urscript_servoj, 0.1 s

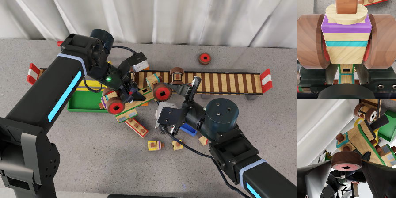R joints 22 84 36 27 -21 -54, 361 -36 288, 67 66 -35, -67 32 -67, 51. L joints -15 126 104 -69 43 44, 377 30 233, -20 -67 -72, 78 33 -52, 31. Camera 150 3 845, 33 1 -94, -1 -100 -1
servoj([0.3833, 1.4605, 0.6253, 0.4657, -0.3679, -0.9376]) # right
rq_move(99) # right
servoj([-0.2545, 2.2035, 1.8139, -1.2046, 0.7564, 0.7681]) # left
rq_move(160) # left

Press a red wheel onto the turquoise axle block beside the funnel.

servoj([0.3861, 1.4648, 0.6157, 0.5033, -0.3861, -0.9520]) # right
rq_move(223) # right
servoj([-0.2686, 2.2242, 1.8387, -1.2279, 0.7710, 0.7835]) # left
rq_move(255) # left
